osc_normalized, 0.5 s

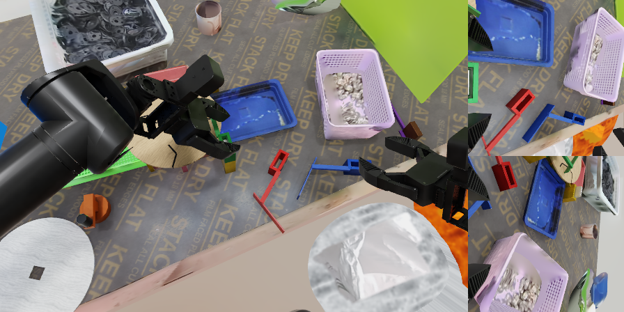R 344 -344 133, 84 23 -50, 26 -96 0, 73. L 483 -86 135, -4 -67 -74, -100 6 0, 73. Camera 169 21 705, 41 -15 -90, -34 -94 0

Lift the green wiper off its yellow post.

[0.000, 0.000, 0.000, 0.000, 0.000, 0.000, -0.56, 0.001, -0.027, -0.191, 0.000, 0.003, -0.005, 0.30]
